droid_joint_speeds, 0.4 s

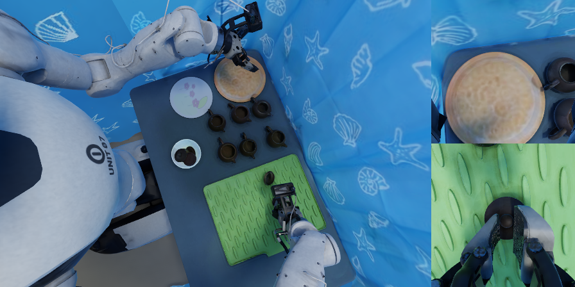R joints 4 -50 -38 -61 -32 -44 8, 497 -267 38, 9 40 -91, 98 -18 2, 12. L joints 69 -77 -86 -105 73 0 -60, 562 243 212, 81 -13 -57, -14 -99 2, 120. Camera 297 -106 821, 7 17 -98, 94 -35 1

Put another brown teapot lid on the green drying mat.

[0.03, -0.06, -0.15, 0.04, 0.04, 0.04, -0.11, 0.79, 0.00, 0.00, 0.00, 0.00, 0.00, 0.00, 0.00, 0.00]
